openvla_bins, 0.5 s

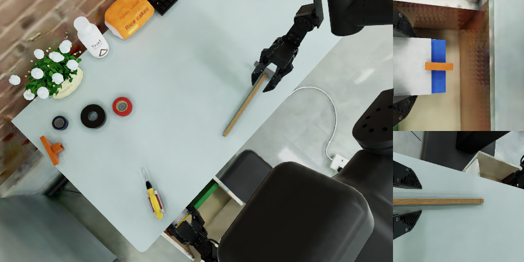R 196 -148 960, -30 57 77, -82 -56 9, 34. L -75 310 1168, -52 -37 77, 69 -72 12, 78. Camera 998, 0 -17 -99

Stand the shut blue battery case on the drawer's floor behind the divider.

128 128 128 128 128 128 80 126 127 136 130 127 127 217
